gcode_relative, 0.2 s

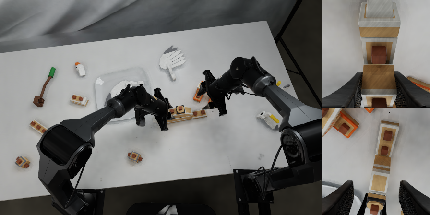R 298 -165 127, 4 40 -92, -98 -17 -12, 51. L 287 -41 70, 3 -50 -87, 100 5 0, 31. Camera -20 -13 840, 40 1 -92, -11 -99 -6

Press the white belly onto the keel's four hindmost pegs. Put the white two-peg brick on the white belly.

T1 G91 G1 X0.0 Y0.0 Z0.0 A0.0 B0.0 C0.0 S52.0
T2 G91 G1 X-1.3 Y2.2 Z-5.4 A0.5 B0.3 C-0.2 S0.0
